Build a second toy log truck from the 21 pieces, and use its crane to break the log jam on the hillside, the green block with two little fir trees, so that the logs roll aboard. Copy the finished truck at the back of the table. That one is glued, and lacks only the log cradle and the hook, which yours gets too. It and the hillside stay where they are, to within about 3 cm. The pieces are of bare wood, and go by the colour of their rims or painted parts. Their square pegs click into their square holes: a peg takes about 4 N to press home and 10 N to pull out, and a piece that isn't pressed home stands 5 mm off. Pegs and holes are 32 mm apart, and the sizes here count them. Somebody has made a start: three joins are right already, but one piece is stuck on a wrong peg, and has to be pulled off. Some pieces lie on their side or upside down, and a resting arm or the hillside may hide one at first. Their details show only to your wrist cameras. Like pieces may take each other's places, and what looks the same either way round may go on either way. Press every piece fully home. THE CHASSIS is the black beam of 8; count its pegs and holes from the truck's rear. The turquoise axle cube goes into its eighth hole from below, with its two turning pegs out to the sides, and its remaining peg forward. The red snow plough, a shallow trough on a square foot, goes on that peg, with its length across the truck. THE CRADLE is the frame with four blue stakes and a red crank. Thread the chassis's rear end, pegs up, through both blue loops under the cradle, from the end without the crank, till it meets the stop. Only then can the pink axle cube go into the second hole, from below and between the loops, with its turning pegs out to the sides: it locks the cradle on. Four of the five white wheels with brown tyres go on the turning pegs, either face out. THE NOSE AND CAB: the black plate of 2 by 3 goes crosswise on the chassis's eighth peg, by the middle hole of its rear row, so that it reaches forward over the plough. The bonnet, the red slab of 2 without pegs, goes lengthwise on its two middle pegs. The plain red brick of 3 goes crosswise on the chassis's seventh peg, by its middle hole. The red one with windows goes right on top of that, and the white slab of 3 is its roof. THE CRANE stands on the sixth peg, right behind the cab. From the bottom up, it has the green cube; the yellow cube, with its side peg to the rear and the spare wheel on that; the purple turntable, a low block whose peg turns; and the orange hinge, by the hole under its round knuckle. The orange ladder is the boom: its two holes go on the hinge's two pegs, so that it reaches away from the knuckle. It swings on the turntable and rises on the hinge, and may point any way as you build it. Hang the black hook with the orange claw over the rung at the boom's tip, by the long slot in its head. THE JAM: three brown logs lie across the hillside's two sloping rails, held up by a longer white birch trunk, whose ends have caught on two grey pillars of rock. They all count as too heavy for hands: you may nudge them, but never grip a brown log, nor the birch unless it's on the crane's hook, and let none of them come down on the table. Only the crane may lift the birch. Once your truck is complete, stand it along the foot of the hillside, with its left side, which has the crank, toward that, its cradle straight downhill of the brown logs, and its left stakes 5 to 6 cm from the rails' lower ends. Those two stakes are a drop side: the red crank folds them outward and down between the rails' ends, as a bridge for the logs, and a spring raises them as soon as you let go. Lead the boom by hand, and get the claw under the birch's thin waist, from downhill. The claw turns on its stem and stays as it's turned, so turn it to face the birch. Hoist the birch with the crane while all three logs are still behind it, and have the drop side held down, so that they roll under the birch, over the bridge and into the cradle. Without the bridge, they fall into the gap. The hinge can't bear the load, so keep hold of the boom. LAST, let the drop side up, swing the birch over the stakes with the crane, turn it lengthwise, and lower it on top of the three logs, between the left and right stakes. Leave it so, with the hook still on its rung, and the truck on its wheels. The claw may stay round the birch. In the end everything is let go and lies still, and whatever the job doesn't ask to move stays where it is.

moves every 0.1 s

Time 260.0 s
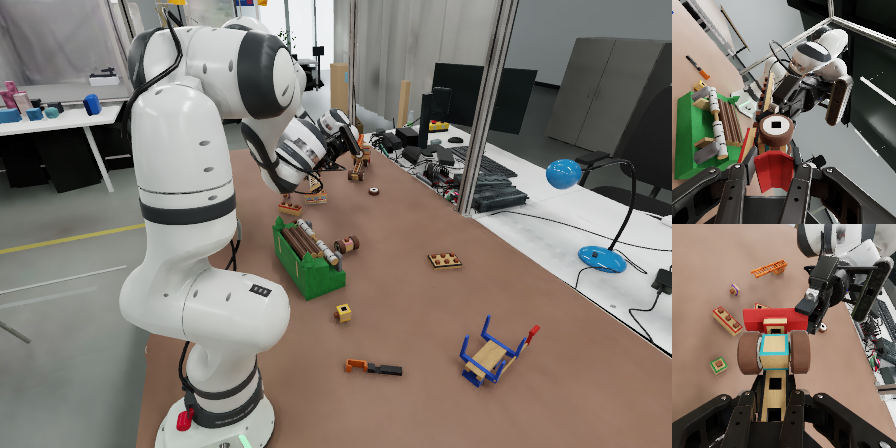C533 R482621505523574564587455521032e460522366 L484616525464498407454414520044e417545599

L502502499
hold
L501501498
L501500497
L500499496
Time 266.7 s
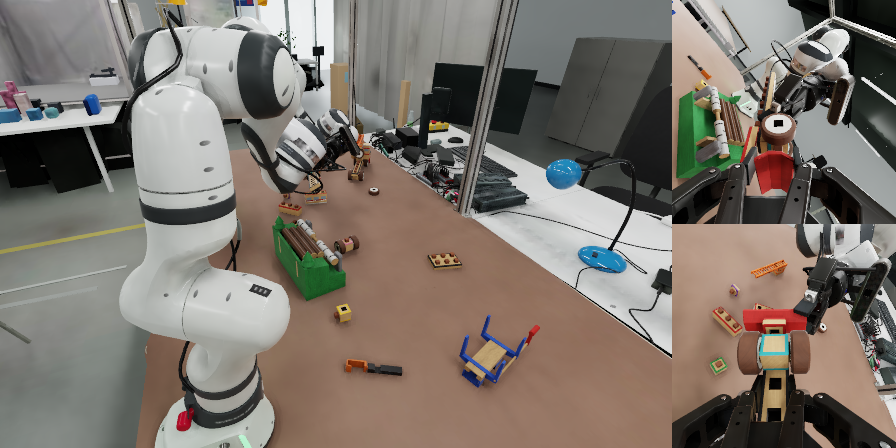C533 R482621506523574564587455521032e460522366 L484617525464498407454414520044e417545599

L501498496
L502498497
L502498497
L502498497
L502498497
L502498497
L502498497
L502498498
L502499498
L502499499
L502500499
L502500499
L502500499
L502500499
L502500499
L502500499
L502500499
L502500499
L502500499
L502500499
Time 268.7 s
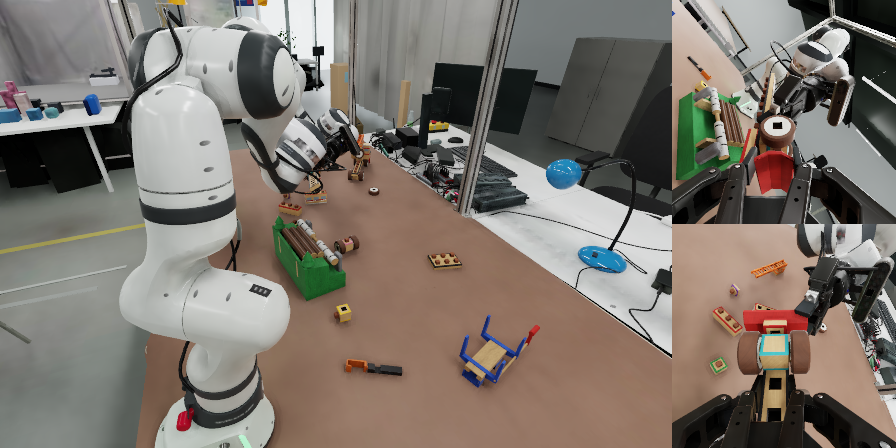C533 R482621505523574564587455521032e460522366 L484617525464498407453414520044e417545599

hold
hold
hold
hold
L500500500
L499499499
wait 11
L500499500
L500499499
L500499498
L500499497
L500499496
L500499496
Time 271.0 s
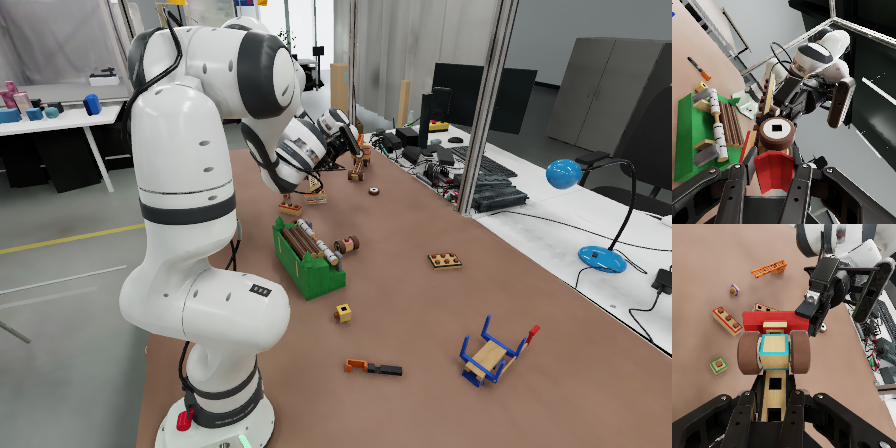C533 R482621505523574564587455521032e460522366 L484616524465498407453414519044e416544598

L500499496
L500499496
L500499495
L500499494
L500500496
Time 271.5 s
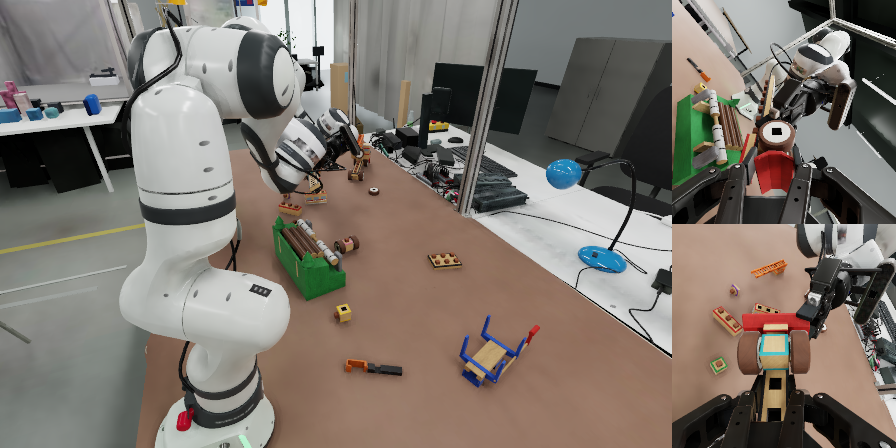C533 R481621505523574564587455521032e460522366 L485616522465498406453414519044e416544598

L500500498
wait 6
R499499502 L500500496500501501490
R498499504501499500490 L500499493
R497499505 L500498491
R496499506 L500497489500502501490
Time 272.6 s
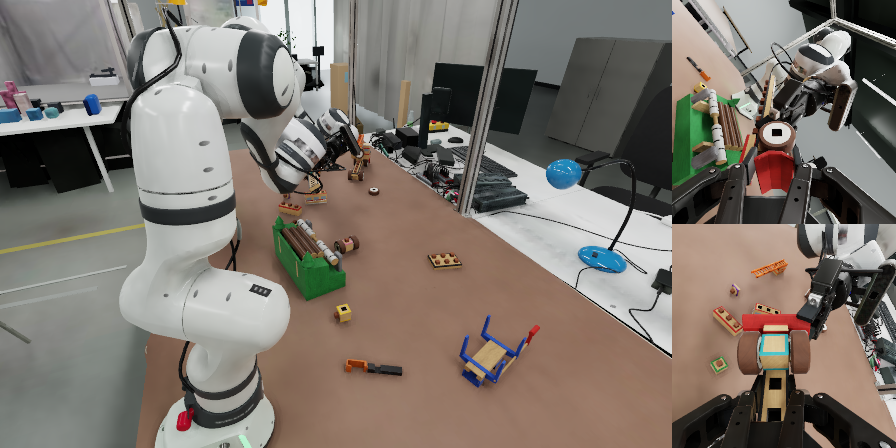C533 R481621505523574564587455521032e460522366 L485616522464498407454413519044e416544598

R496498508501498500490 L500496487
R495498509 L500496485
R495498510 L501496486
R496498510 L501496487
R496497510 L501496487
R496497510 L501496488
R496497510 L501496488
R496497510 L501496488
R496497510 L501496488
R496497510 L501496488
R496497510 L501496488
R496497510 L501496488
R496497510 L501496488
R496497510 L501496488
R496497510 L501496488
R496497510 L501496488
R496497510 L501496488
R496498510 L500496487
R496497510 L500496486498502500490
R496497510 L499496485
R496497510 L499496485498502500490
R496497511 L499496486497500500490
R497497511 L499496487496499501490
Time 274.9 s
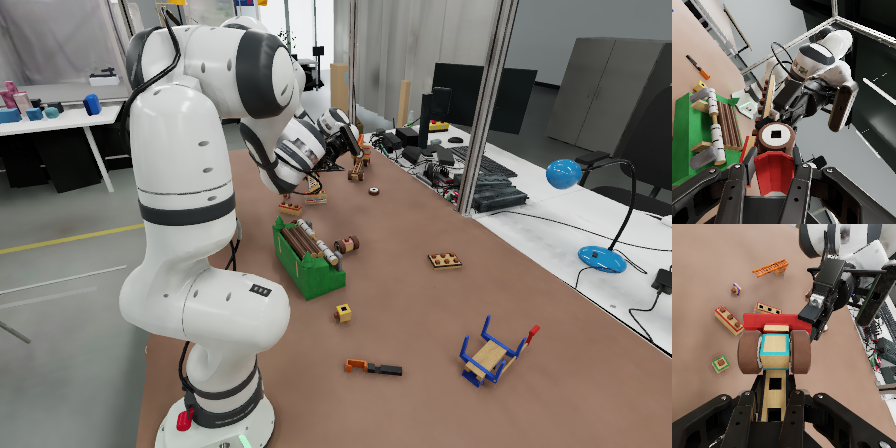C533 R481621505523574563586455521032e460521366 L484615521464499407455413519044e416544597

R497497511 L499496487494499500490
R497497511 L499497487492499500490
R497497511 L499497487493502499490
R497497512 L499497487493504499490
R497497512 L500496487495506498490
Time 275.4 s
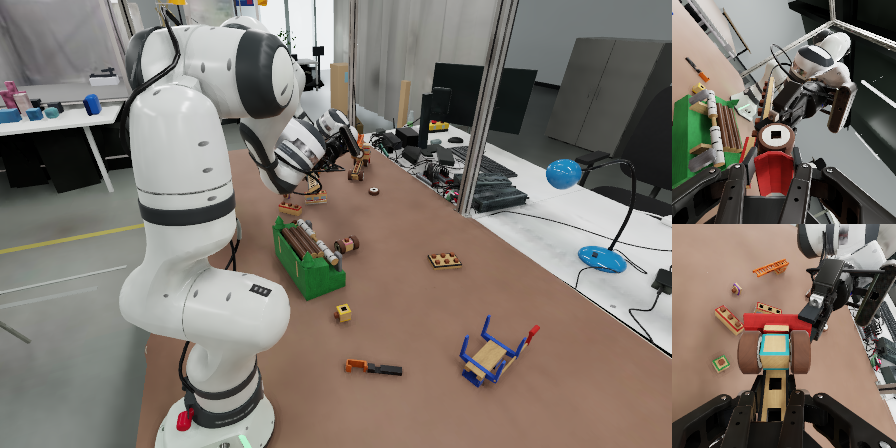C533 R481621504523574563587455522032e460521365 L484615521465497406454413520044e416544597

R497497512 L500496487496508498490
R497497512502498500490 L500495487498508498490
R496497513502498500490 L499495487500508499490
R495497513502497501490 L498496487502507500490
R494498513502497501490 L497496487503505501490
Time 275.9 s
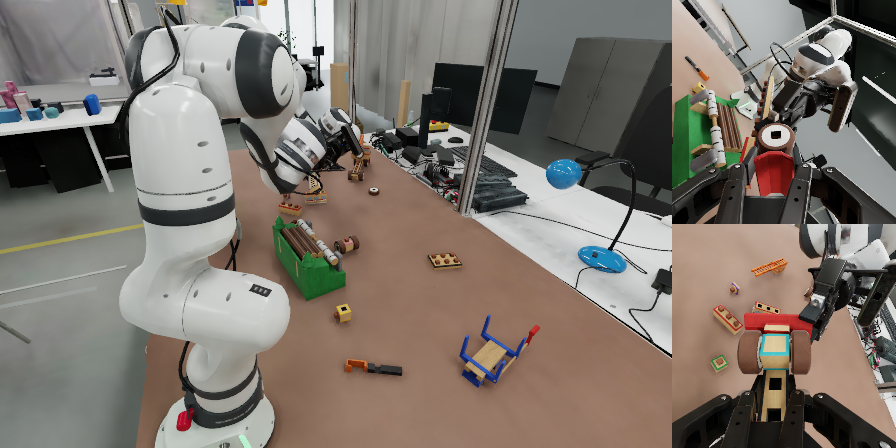C533 R482621504524574563587455521032e460521365 L485615520463499407454413519044e417544597

R494498513502497501490 L496497488503503501490
R494498513502497500490 L495497488503501501490
R494498513502497500490 L495498489502499501490
R493499513502497501490 L494499489501497502490
R494499513502497500490 L494500490499496502490
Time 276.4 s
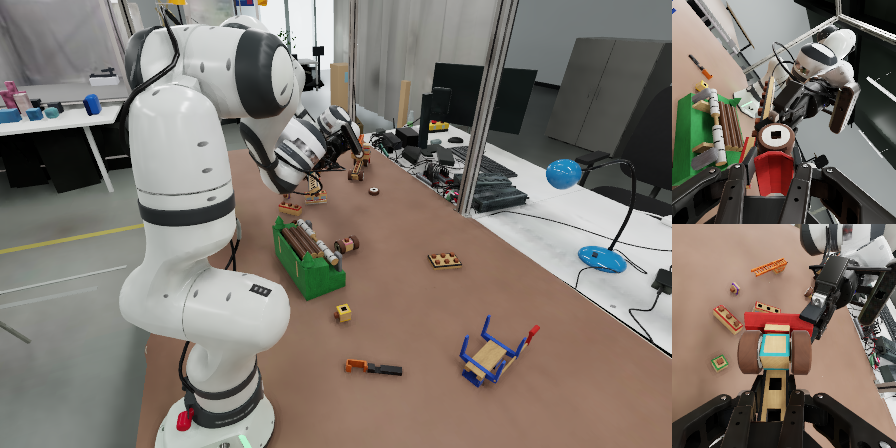C533 R481621504523574563587455521032e460521365 L485614520464501407454413516044e416543597

R494498513502497500490 L495500491496496502490
R495497514502497500490 L496499491494498501490
R495497514502498501490 L497499491493500499490
R496497514502498501490 L497498490494502498490
R496497514502498501490 L498498490494504498490
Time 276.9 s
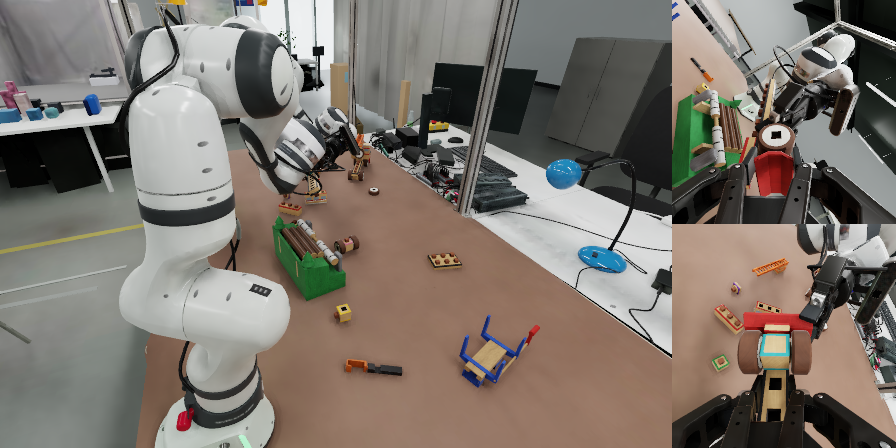C533 R481621504523574563586454521032e460521365 L485615520467499406455412517044e415542597

R496497514502498501490 L498498490495504499490
R496497514502498501490 L498498489497505499490
R496497514502498501490 L498498489497505499490
R496497514502498501490 L498498490497505499490
R496497514502498501490 L498498490497505499490
R496497514502498501490 L498498490497505499490
R496497514502498501490 L498498490497505499490
R496497514502498501490 L498498490497505499490
R496497514502498501490 L498498490497505499490
R496497514502498501490 L498498490497505499490
R496497514502498501490 L498498490497505499490
R496497514502498501490 L498498490497505499490
R496497514502498501490 L498498490497505499490
R496497514502498501490 L498498490497505499490
R496497514502498501490 L498498490497505499490
R497498509502498501490 L498499493497504500490
R499499505502498501490 L499500496498503500490
R499499505502498501490 L499500496498503500490
R500499501502498501490 L500501499499502500490
R501500499502498501490 L500501501499501500490
R501500496502498501490 L501502502500500500490
R501500496 L500502503499499501490
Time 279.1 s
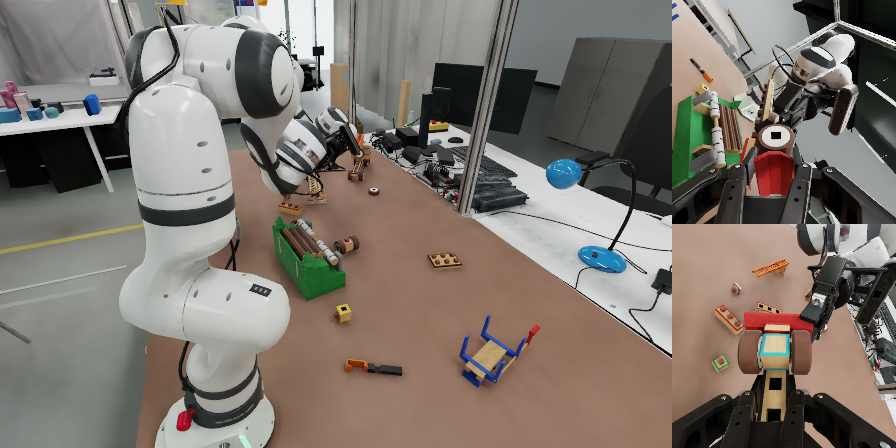C533 R481621504523574564586454522032e460521365 L485615520467499406454413517044e415542597

R501501496 L500503504498497501490
R500501497 L499503504497499500490
R499500498 L499503504495501500490
R499500498 L499501504497504499490
L500501503498506498490
L500501503500506498490
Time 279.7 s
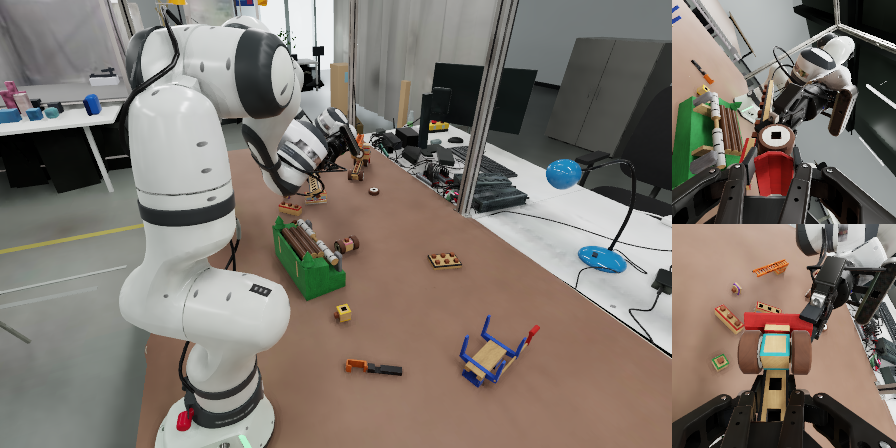C533 R482621503523573564586454522032e460521365 L485615519468499405455412517044e415542597

L499501503503506499490
R498500499 L498501504504504500490
R498500499 L498501504505501501490
L498502506502499501490
R498501499 L497503506501498501490
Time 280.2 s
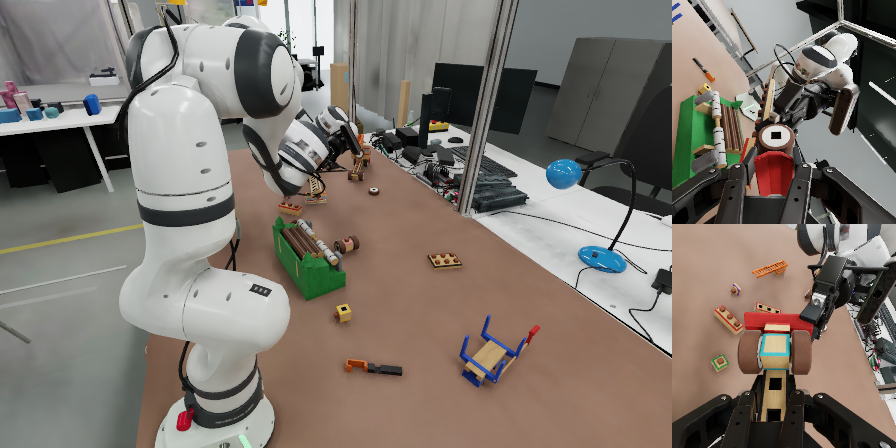C533 R482621503522573564587455521032e460521365 L486614519467501406455412515044e415542596

R498501499 L497503506499499500490
L498503506498501500490
L499503506
L499502506
L499502506
L499502506
L499502506
L499502506
L499502506
L499503506
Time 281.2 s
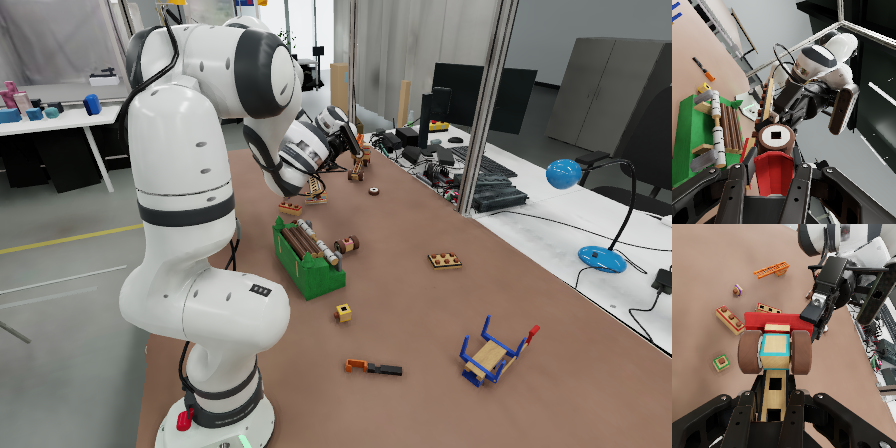C533 R481621503521573565586455522032e460521365 L485614519467500406455412515044e415542596

L500503506
L500503506
L501502505
L500501503
hold
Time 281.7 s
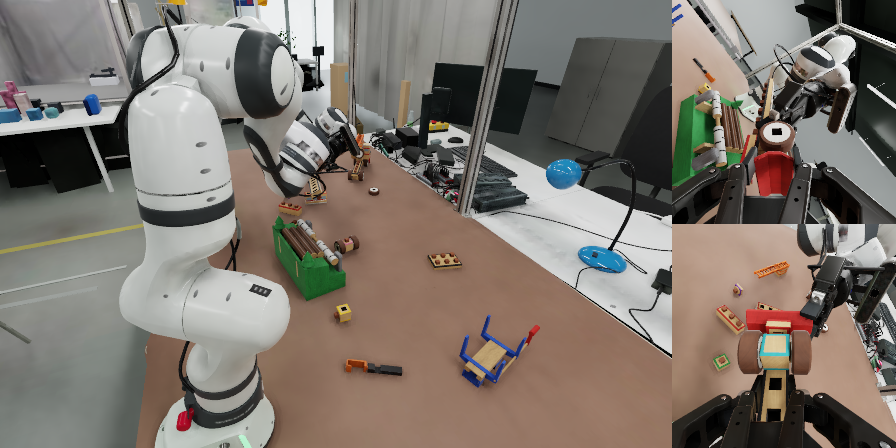C533 R482622503521573565586455522032e460521365 L485615520468499405456412516044e415542597

hold
hold
R500499504 L498500504
R500498506499501499490 L497502509
R501498508 L498503513
R502498510 L498503515
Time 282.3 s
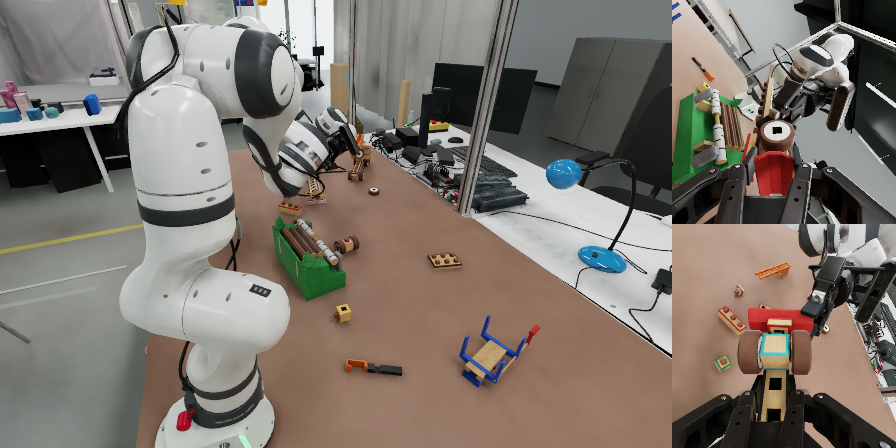C533 R480621503521573565586455523032e460521365 L484615522467499406455412516044e415542598

R504498511499503499490 L498503515
R505498510499503498490 L499503510
R504499509499502499490 L499503509
R503500508 L498503509
R503501507 L498503510
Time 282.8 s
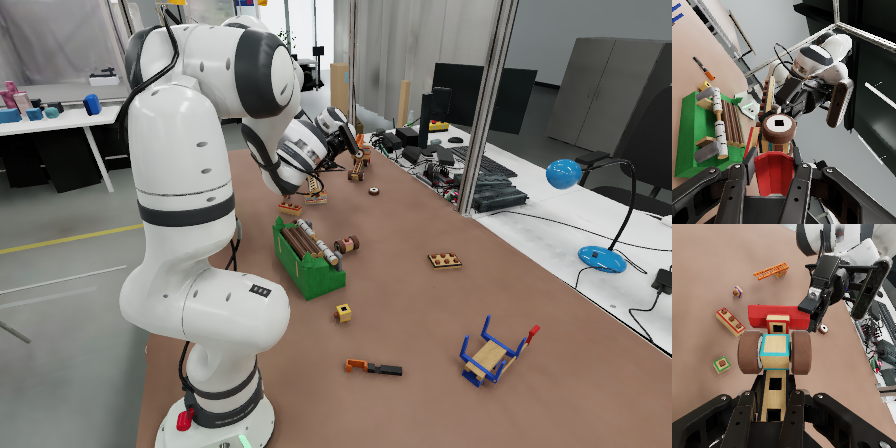C533 R481620504522573565587455522032e460521365 L484616526467499406455412517044e415543599

R503501507 L498503511
R504502507 L499503508
R504502507 L499502506
R504502507 L499502503
R504502507 L499502502
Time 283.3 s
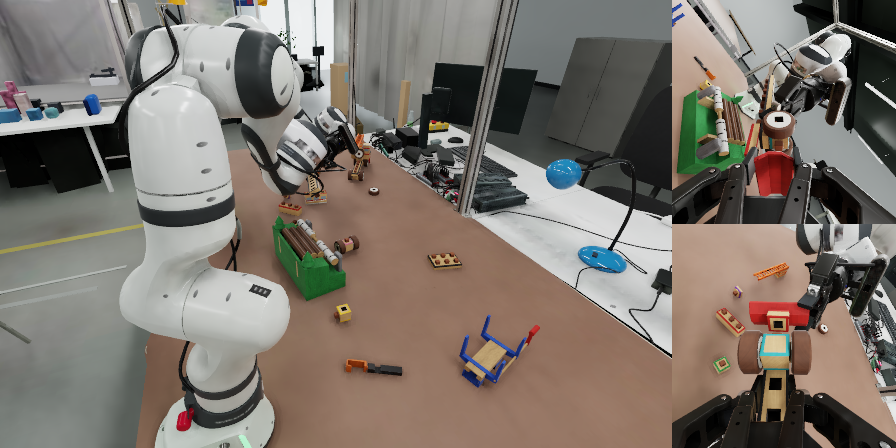C533 R481620504522573565587455522032e460521365 L484616528467499406455412517044e415543600

R504502507 L499502502
R503502507 L499502502
R501502506 L500501502
R500502505
R500502503
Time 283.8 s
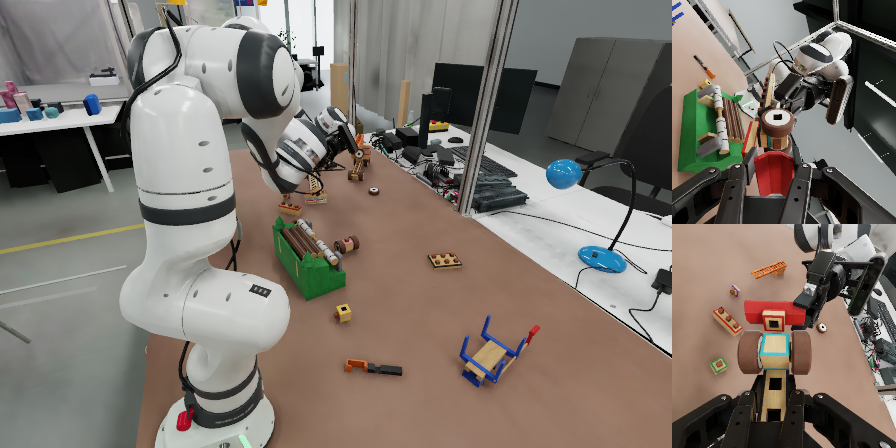C533 R482621505523573564587455521032e460522366 L483616528467499406455412517044e415543600

R500501502
hold
hold
hold
hold
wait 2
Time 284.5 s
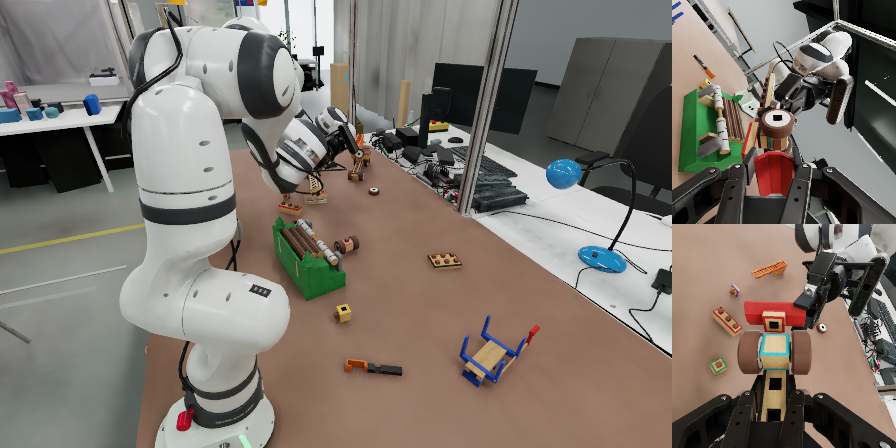C533 R482621506523573564587455521032e460522366 L484617528466499406455412517044e415543600

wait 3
L500503504
L499505507
L499505507
L499504508
L499504508
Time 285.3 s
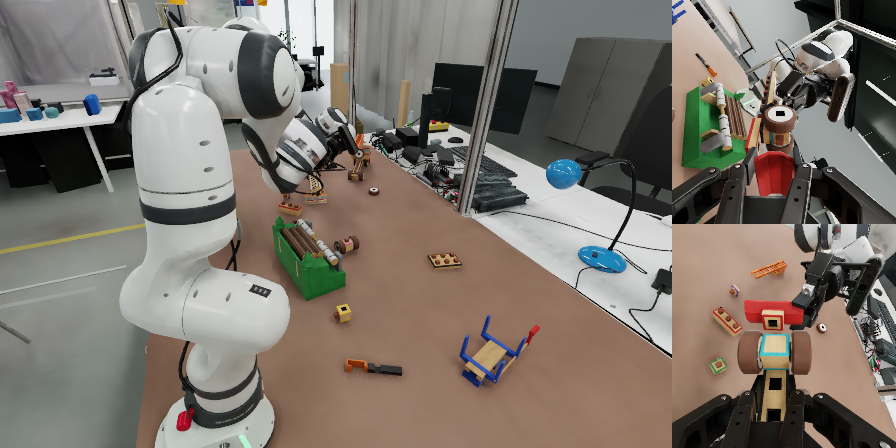C533 R482621506523573564587455521032e460522366 L483618530466500406455412516044e415543600

L499504509
L500503508
L500502508
L500502508
L500501506
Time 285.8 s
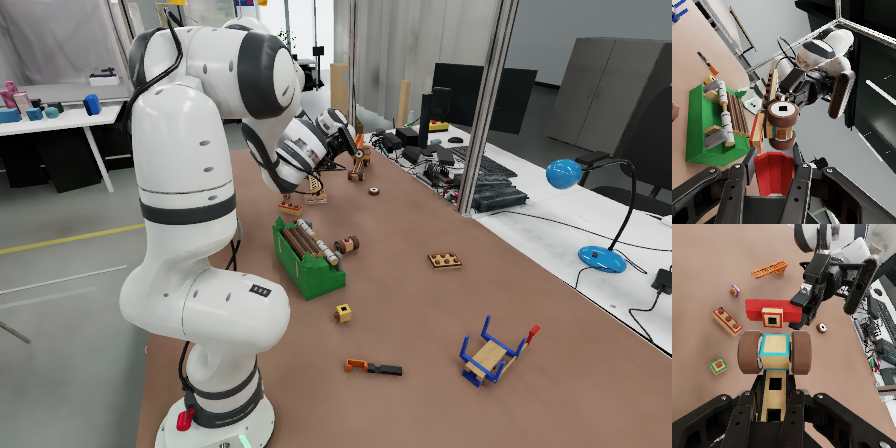C533 R482621506523573564587455521032e460522366 L483620532466500406455412516044e416544601

L500500505
L500499503
L500499502
hold
hold
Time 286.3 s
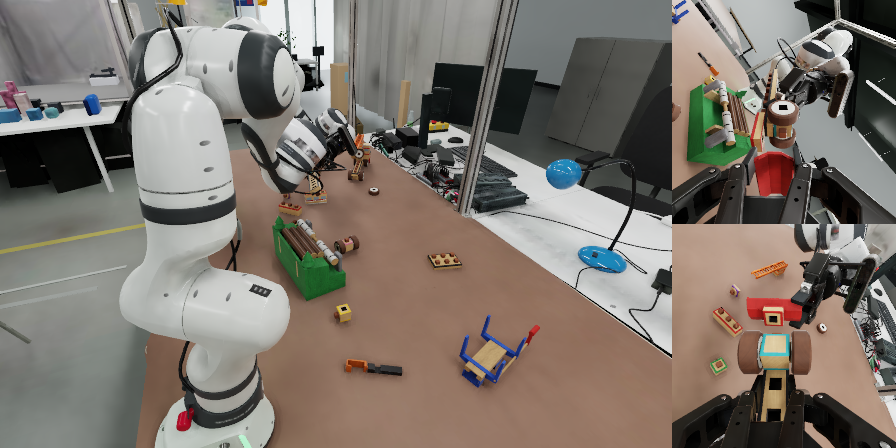C533 R482621506523573564587455521032e460522366 L483620533466500406455412516044e416544601

hold
hold
hold
hold
hold
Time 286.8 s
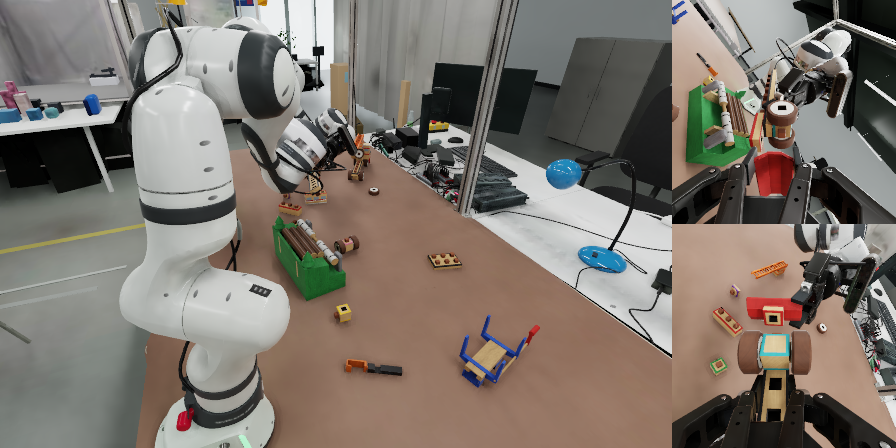C533 R482621506523573564587455521032e460522366 L483620533466499406455412517044e416545602

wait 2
L501498496499499500490
L502495492
L503492487498498500490
L504490483497496500490
L506489483497495500490
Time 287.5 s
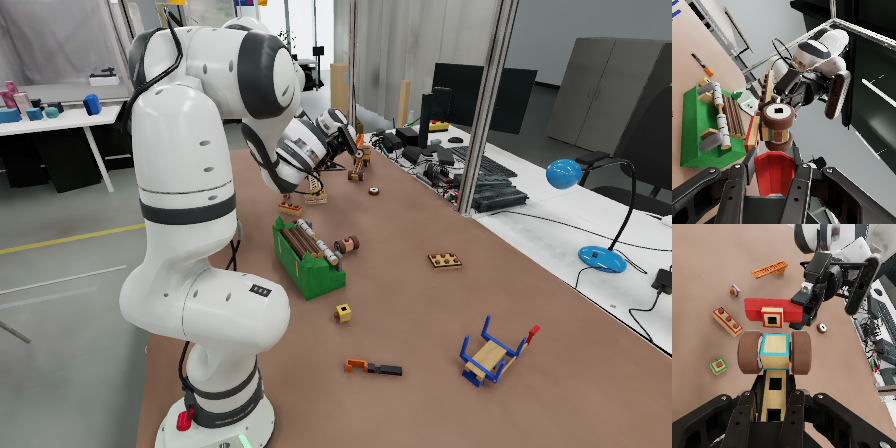C533 R482621506523573564587455521032e460522366 L483618531465498406455413519044e416544601

L507490484498494500490
L506493487499495500490
L505495489500495501490
L504497489500495501490
L505497489501495501490
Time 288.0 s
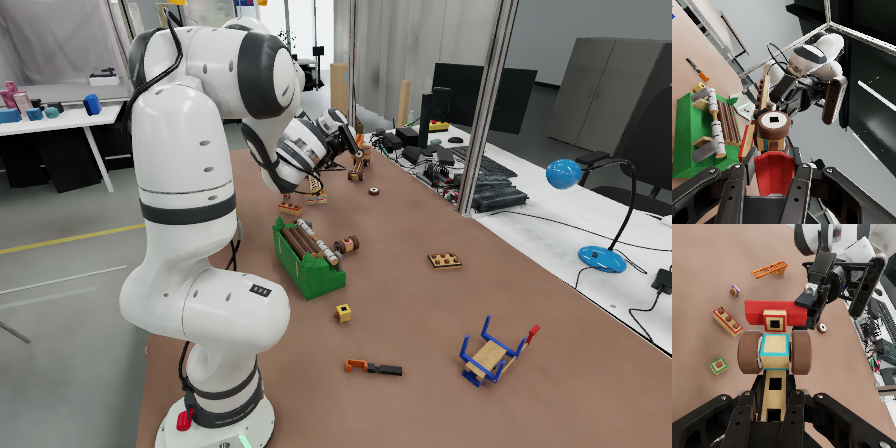C533 R482621506523573564587455521032e460522366 L483616528466495406454414521044e416544601

L504498489501495501490
L504498489501495501490
L504498489501495501490
L504498490501495501490
L504499491502495501490
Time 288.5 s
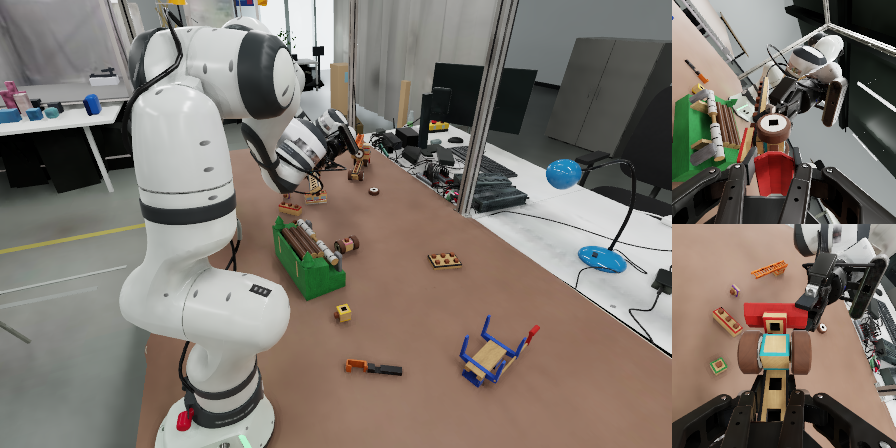C533 R482621506523573564587455521032e460522366 L484615527466495406454414521044e416544601

L504499492502495501490
L504499492502495501490
L503499492502495501490
L503499492502496501490
L501498494502497501490
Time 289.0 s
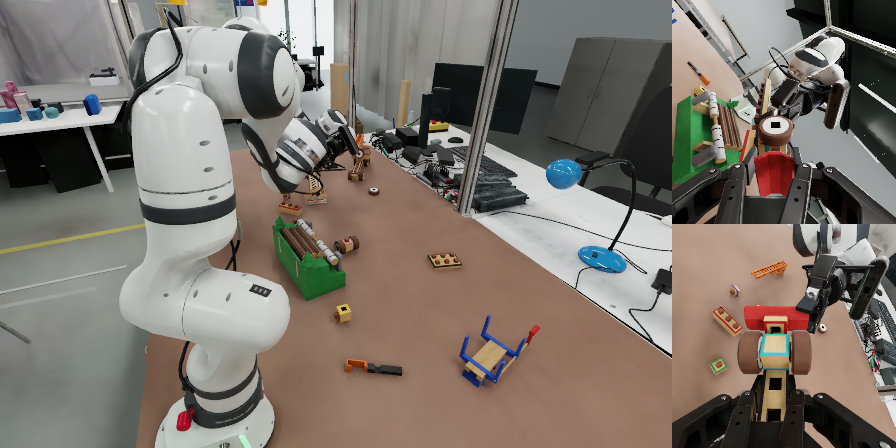C533 R482621506523573564587455521032e460522366 L484616526467495406454414521044e416544601

L501498495502497500490
L501498496502497501490
L501498496501497501490
L501498496501497501490
L501498497501497501490
L501498497502497500490
L501498497502497500490
L501498497502497500490
L501499497501497501490
L501499497501497501490
L500499497
L501499498
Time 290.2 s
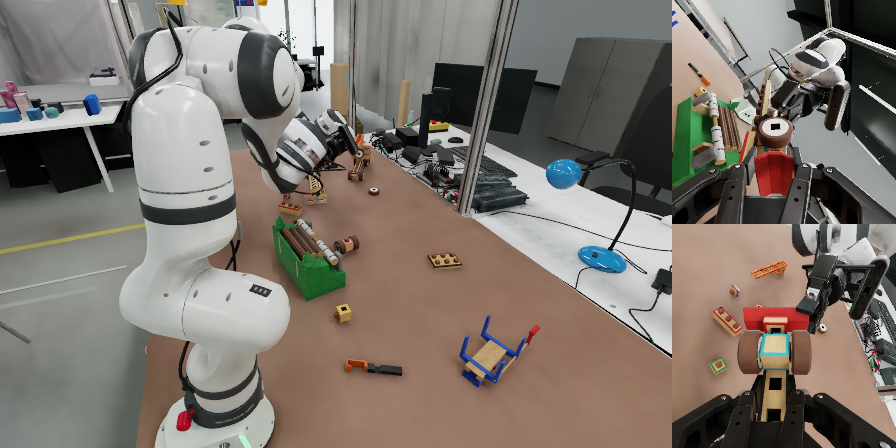C533 R482621506523573564587455521032e460522366 L484615525468495405454413520044e415543600

L501499498
L501499498
L501499498
L501500498
L501499497
L500499496
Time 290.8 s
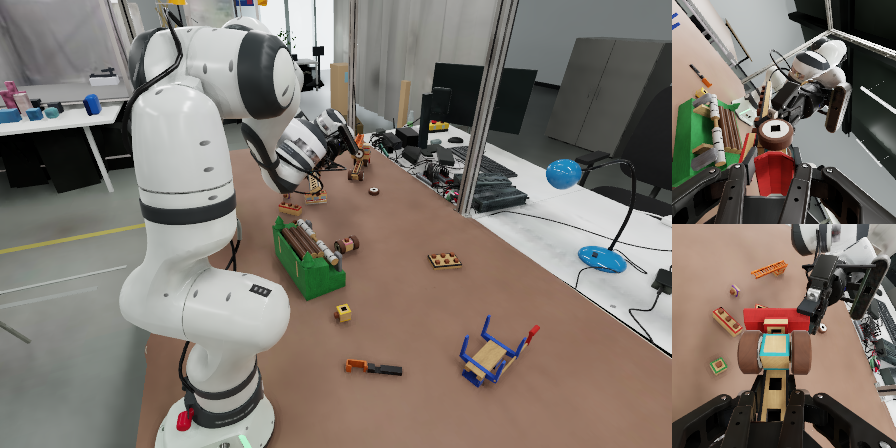C533 R482621506523573564587455521032e460522366 L484615525469495405454413519044e415543600

L500499496
L500500496
L501500497
L501500497
L501500496
L501499495
L501499493
L501499492
L501499492
L501499492
L501499492
L501499492
L500499493
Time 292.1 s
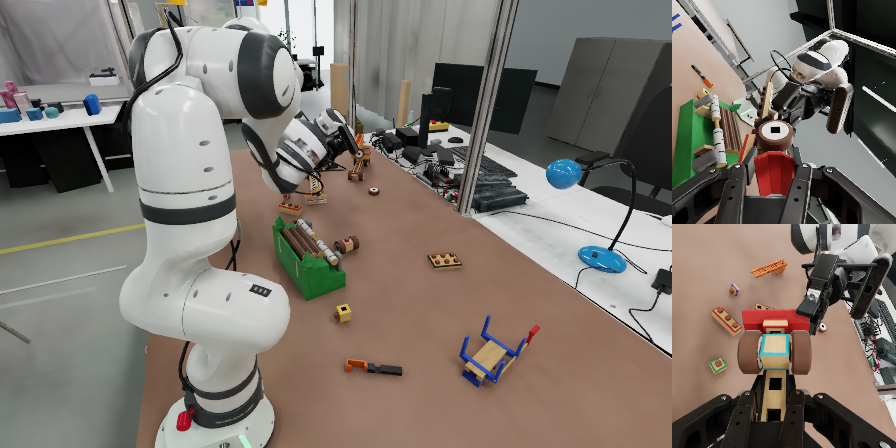C533 R482621505523574564587455521032e460522366 L485615524470496405454413518044e415542599

L500498493
R498499501 L500497493
R498498501 L500497494
R498498501 L500497494
R498498501 L500497494
R498498501 L500497494
R498498501 L500497494
R498498501 L500497494
R498498501 L500498497
R498498501 L499499501
R498498501 L499499502
R498498501 L499500505
R498498501 L499500508
R499498501 L499500508
L500500510
L501500512
L500500512
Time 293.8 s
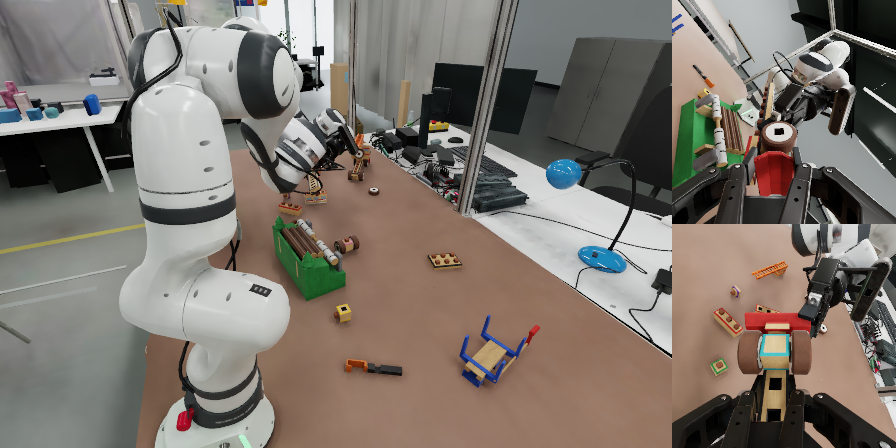C533 R481620506523573564586454521032e460522366 L485615524471496405454413518044e414542599

R502501499 L500499511
R502502498 L500499511
R502502498 L500499511
R502502498 L500499511
R502502498 L500499511
R502502498 L500499510
R502502498 L499498508
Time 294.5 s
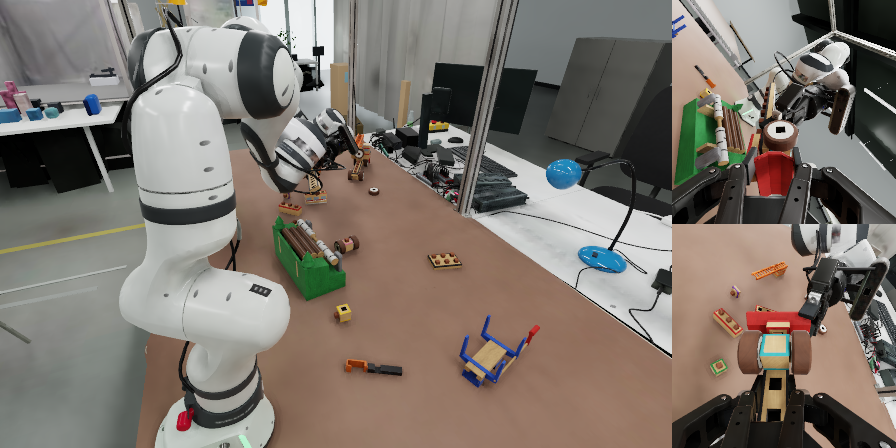C533 R481620506523573564586454521032e460522366 L485616525471496404454413517044e414542599

R502502498 L499498505
R502502498 L499498504
R502502498 L499499503
R502502498 L499499503
R502502498 L499499503
R501502498 L499499503
R500502498 L499499503
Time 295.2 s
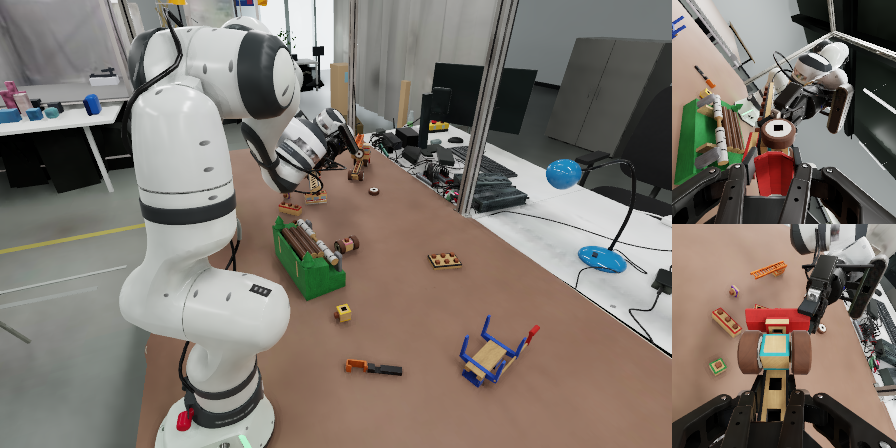C533 R482620506523573564586454521032e460522366 L485615526471496404454413518044e414542600

R499502498 L499499503
R499501499 L499501503
L499502502
L499502501
L499502501
L499502501
L499503501
L498503501
L499503499
L499502498
L499502497
L499502496
L499502495
L499501494
L499501494
L499502494
L499502495
L500502495
L500502496
L500502496
L500502496
L500502496
L500502496
L500502496
